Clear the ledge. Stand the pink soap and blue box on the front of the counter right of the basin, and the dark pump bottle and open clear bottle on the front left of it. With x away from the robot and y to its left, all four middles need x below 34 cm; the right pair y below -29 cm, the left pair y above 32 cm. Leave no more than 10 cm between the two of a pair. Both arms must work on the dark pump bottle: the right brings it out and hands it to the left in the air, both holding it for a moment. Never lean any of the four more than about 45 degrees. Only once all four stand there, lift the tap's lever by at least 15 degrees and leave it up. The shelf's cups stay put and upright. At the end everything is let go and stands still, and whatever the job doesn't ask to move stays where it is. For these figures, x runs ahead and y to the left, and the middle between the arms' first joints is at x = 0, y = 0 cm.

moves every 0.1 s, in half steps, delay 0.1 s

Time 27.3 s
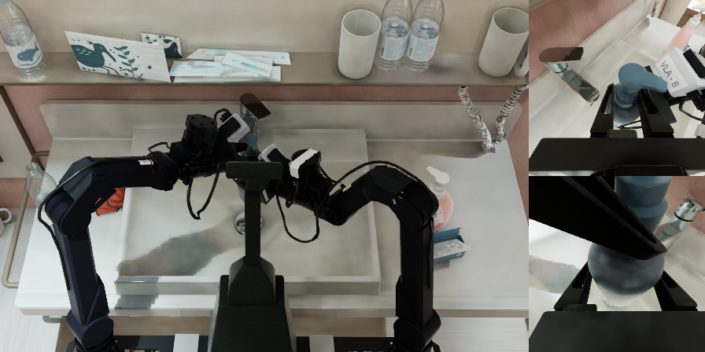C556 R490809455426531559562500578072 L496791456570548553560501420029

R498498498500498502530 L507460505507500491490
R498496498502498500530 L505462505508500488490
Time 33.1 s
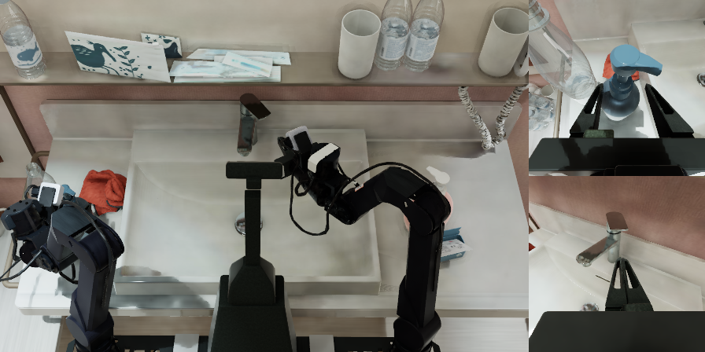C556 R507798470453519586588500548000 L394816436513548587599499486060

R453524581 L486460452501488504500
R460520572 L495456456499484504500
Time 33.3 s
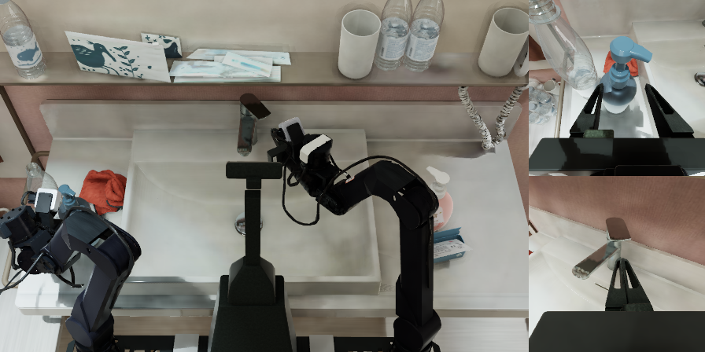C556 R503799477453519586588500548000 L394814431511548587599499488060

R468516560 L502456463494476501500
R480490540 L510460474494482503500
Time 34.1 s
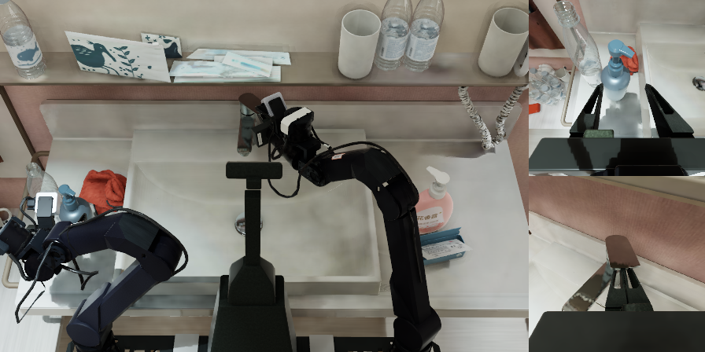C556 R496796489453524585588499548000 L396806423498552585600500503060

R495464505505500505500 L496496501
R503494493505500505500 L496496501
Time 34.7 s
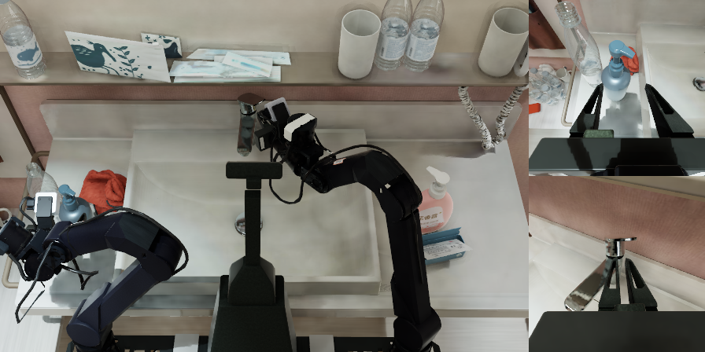C556 R499798484454522586588499547020 L396805423498552586600500503060

R559482394498500500520
R546484415498498500507
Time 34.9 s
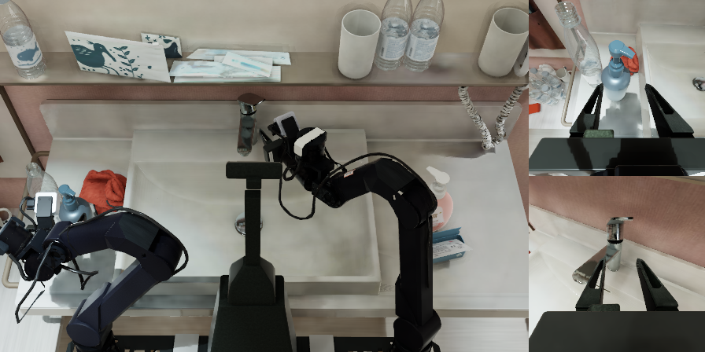C556 R503798477454522586588499547042 L396805423498552586600500503060

R532484438
R517488469
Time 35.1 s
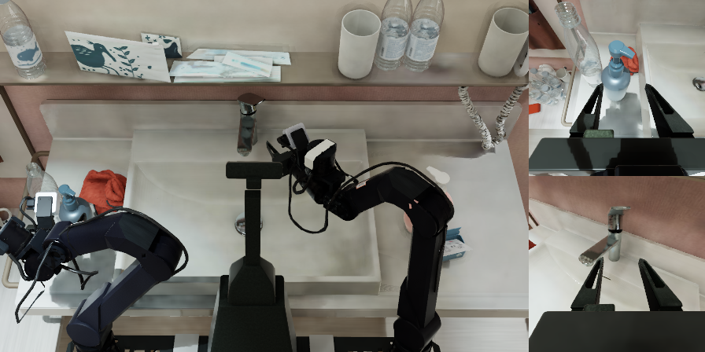C556 R508796467454524585588499548049 L396805423498551586600500503060

R504496489
R500496500
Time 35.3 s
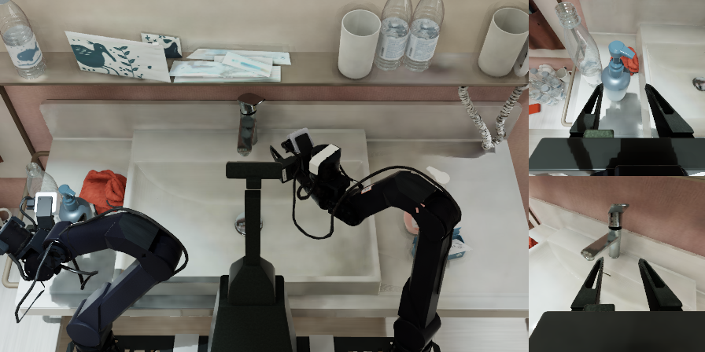C556 R509796464454524585588499548049 L396805423498551586600500503060

R500496500
R500496500
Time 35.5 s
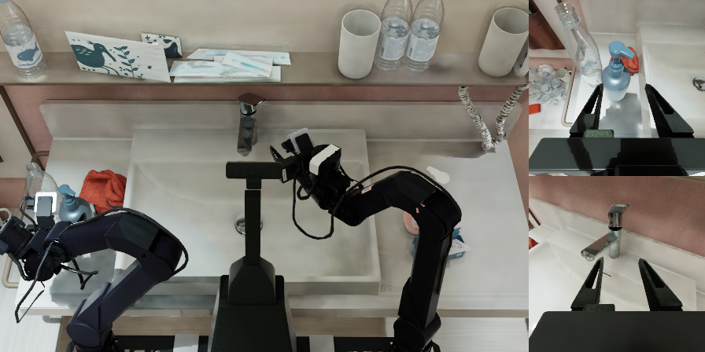C556 R509796464454523585588499548049 L396805423498551586600500503060

hold
hold
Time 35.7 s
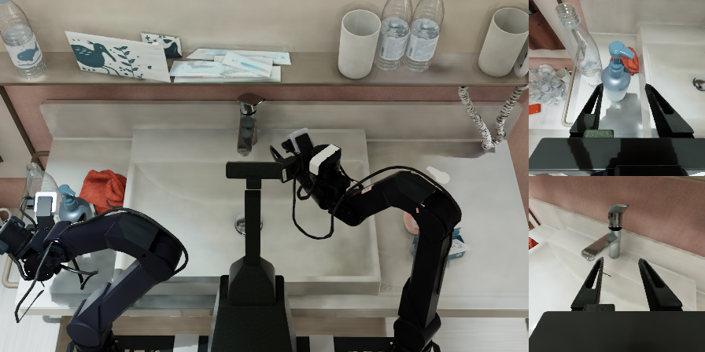C556 R509796464454523585588500548049 L396805424498551586600500503060

hold
hold
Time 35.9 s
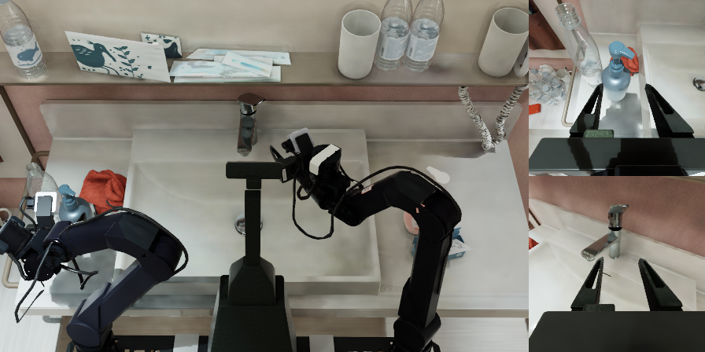C556 R509796464454523585588500548049 L396805424498551586600500503060

hold
hold
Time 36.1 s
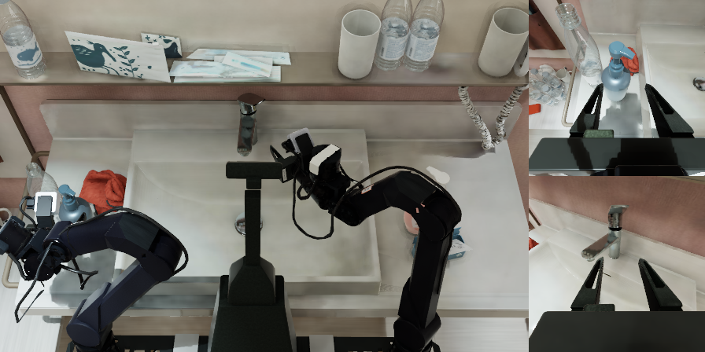C556 R509796464454523585588500548049 L396805424498551586600500503060

hold
hold
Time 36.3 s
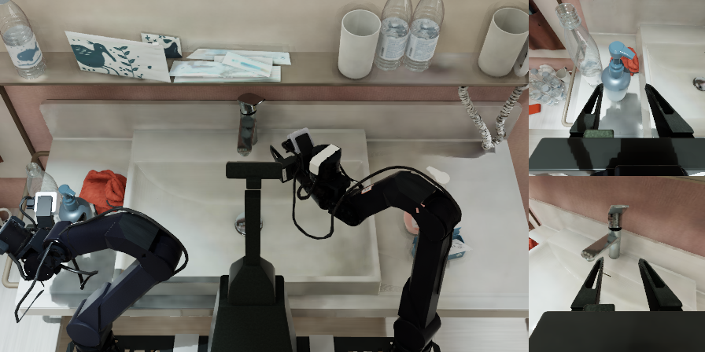C556 R509796464454523585588500548049 L396805424498551586600500503060

hold
hold
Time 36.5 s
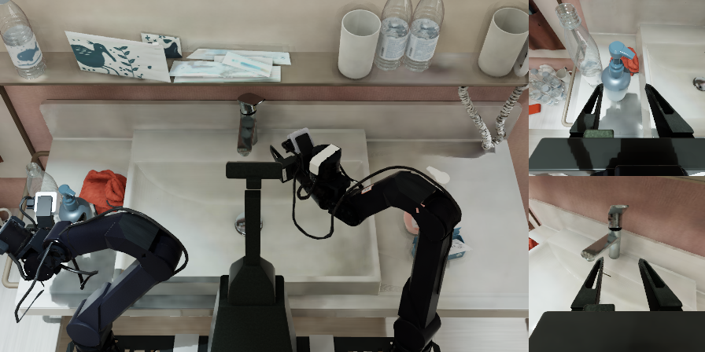C556 R509796464454523585588500548049 L396805424498551586600500503060

done
